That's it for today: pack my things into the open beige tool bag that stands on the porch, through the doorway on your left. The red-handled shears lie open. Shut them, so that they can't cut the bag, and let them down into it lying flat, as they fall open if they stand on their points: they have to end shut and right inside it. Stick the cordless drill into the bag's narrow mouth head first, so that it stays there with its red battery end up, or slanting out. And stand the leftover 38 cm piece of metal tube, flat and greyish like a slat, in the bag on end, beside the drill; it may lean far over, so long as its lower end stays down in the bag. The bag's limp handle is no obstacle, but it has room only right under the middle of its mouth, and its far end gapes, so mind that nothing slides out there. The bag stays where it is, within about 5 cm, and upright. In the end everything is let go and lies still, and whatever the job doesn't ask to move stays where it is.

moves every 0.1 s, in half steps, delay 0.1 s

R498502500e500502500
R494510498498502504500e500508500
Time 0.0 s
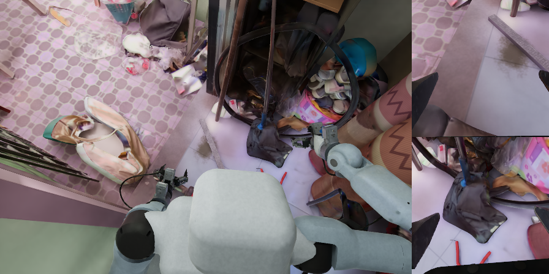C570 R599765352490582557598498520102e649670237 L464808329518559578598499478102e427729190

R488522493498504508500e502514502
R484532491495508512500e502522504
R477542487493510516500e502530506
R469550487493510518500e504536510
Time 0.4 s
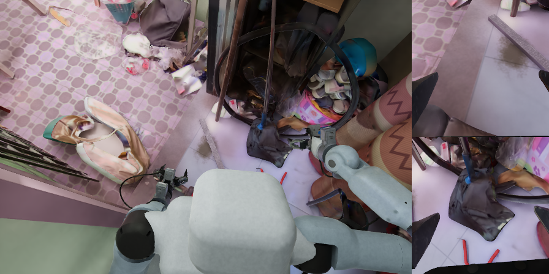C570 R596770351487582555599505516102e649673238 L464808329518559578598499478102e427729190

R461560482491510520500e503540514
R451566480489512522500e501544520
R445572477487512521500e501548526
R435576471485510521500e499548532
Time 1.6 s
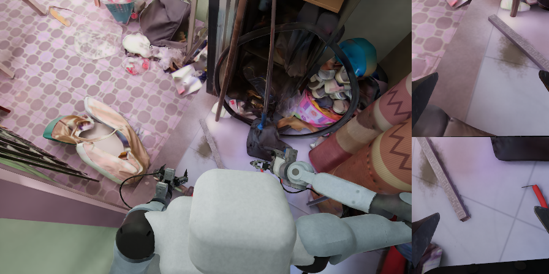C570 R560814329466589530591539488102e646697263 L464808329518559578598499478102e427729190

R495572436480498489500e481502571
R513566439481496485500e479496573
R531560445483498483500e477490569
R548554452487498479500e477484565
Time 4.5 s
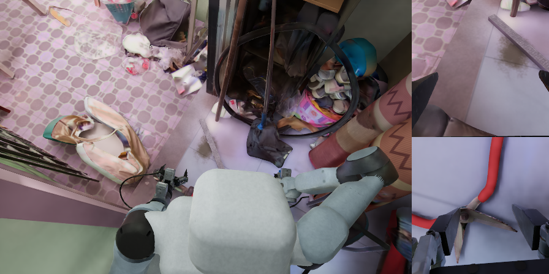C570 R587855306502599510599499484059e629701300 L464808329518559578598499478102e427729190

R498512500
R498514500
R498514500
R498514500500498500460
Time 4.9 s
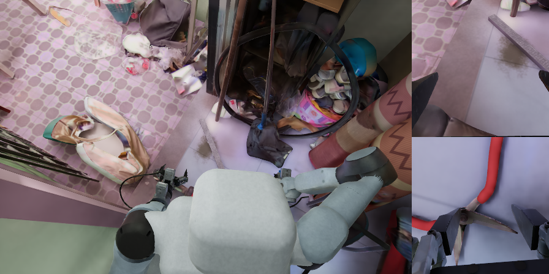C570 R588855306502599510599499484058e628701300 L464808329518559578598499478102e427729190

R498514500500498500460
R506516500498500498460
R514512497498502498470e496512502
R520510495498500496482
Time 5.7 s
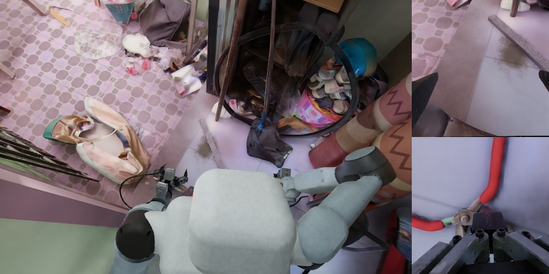C570 R587856306502600510599499485000e628701300 L464808329518559578598499478102e427729190

Re496508500
Re496508500
Re496508500
Re496510500
Re496510500
Re496510500
R500482500500500500514
R500464500500500500507
R496468496502488500519
R488480489500474500513
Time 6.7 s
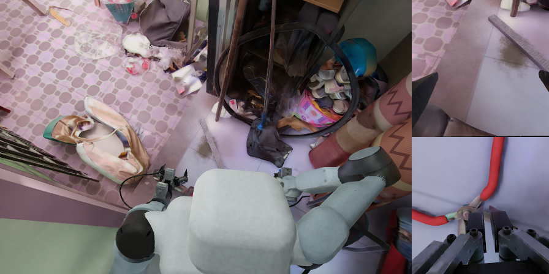C570 R587851307502599511599500488010e629698300 L464808329518559578598499478102e427729190

R489488481498470500527
R487486485500470500520
R489488483500470500529
R487488483500468500520
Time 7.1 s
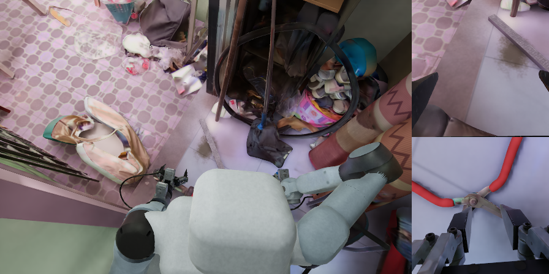C570 R585849304500599510600500507037e628695302 L464808329518559578598499478102e427729190

R489488485500468498529
R487486485498470498520
R492492492498482500513
hold
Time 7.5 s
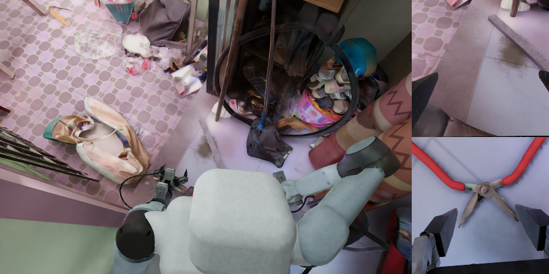C570 R582846301498600510596499528068e626693305 L464808329518559578598499478102e427729190

hold
hold
hold
R502518502
R502532504
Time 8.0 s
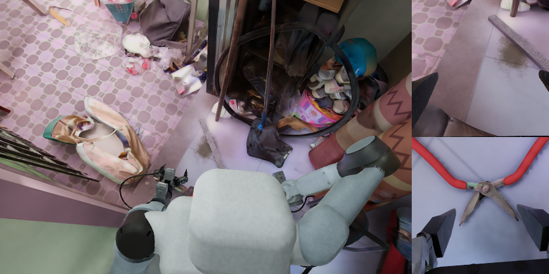C570 R582847301498600509596500530070e625693306 L464808329518559578598499478102e427729190

R500536502
R500528502
R498516500
R498514500
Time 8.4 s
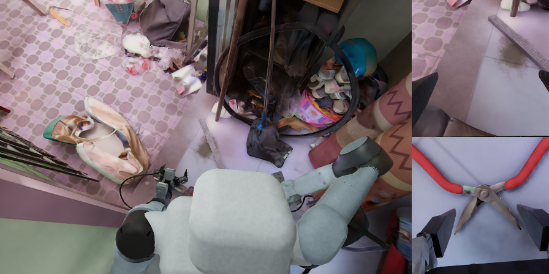C570 R583852302498600509595499530070e623697307 L464808329518559578598499478102e427729190

R496516500
R498516500
R498514500
R498512500
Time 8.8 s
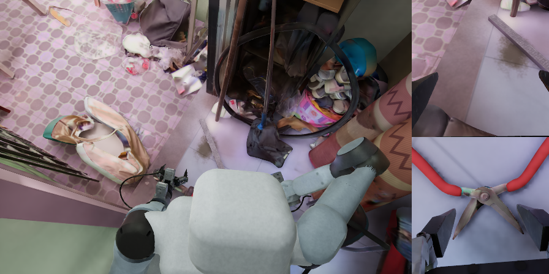C570 R582855302498600509595499530070e622699307 L464808329518559578598499478102e427729190

R496512500
R498512500
R498508500500498500460
R498504500500500500460
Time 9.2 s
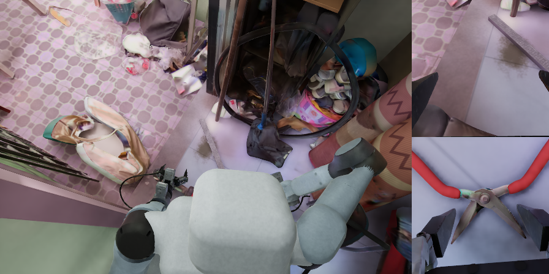C570 R582857302498600510595499530060e622701307 L464808329518559578598499478102e427729190

R498500498500500500460
R500500498500500500460
R498500500500500500469
R498500498500500500480
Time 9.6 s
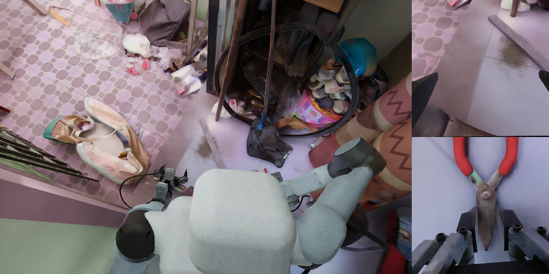C570 R582857302498600510595499530020e621701307 L464808329518559578598499478102e427729190

R498500498500500500480
R498500498500500500480
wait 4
R500470500
R500440500
R475444515
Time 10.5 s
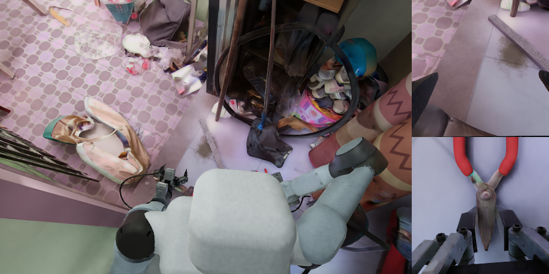C570 R582854302498600509595499530020e622700308 L464808329518559578598499478102e427729190

R447464528500502502490
R430472535502504502490
R457482526
R459488528
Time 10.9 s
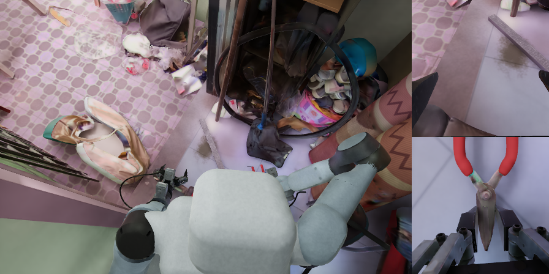C570 R573847306498600510596499528020e621695310 L464808329518559578598499478102e427729190

R454492538500504500490
R438488553
R462492536
R466496537500504500490
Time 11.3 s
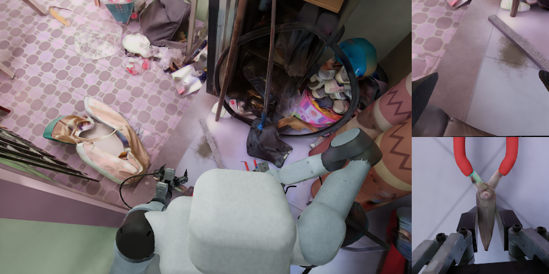C570 R564845312498600509596500527020e616696314 L464808329518559578598499478102e427729190

R460500546500508500490
R443498561504506502490
R447500558502506500490
R449504558500508500490
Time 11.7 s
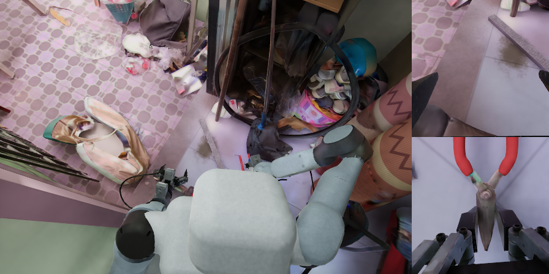C570 R554845321498600509598500522020e610698318 L464808329518559578598499478102e427729190

R449504562502508500490
R453508564502510500490
R455510562500512500490
R459512566502512498490
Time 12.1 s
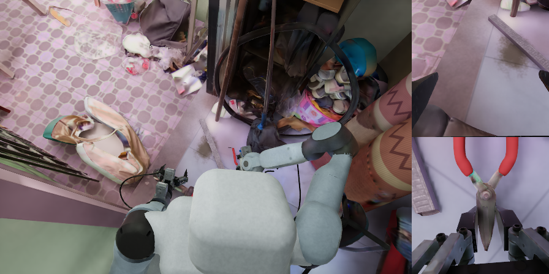C570 R545846331498600509599500516020e603701321 L464808329518559578598499478102e427729190

R476508545502506498490
R480514543502510500490
R480524551500516500490
R471528569502518500490
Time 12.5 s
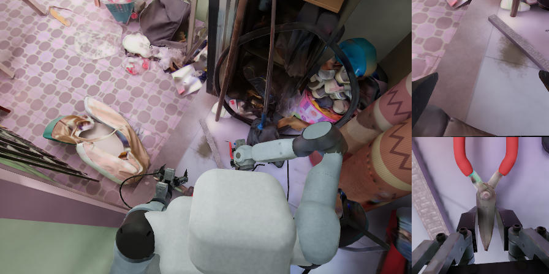C570 R538849341500600509600500507020e596705323 L464808329518559578598499478102e427729190

R484516549502512500490
R499516522
R504522504e503528488
R502528500e501532486
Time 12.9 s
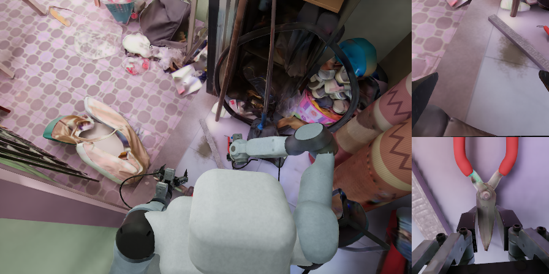C570 R535853347500599510600500502020e592709323 L464808329518559578598499478102e427729190

R502528500
R504516504500500498520
R500506506500500500520
R502500504500500500518
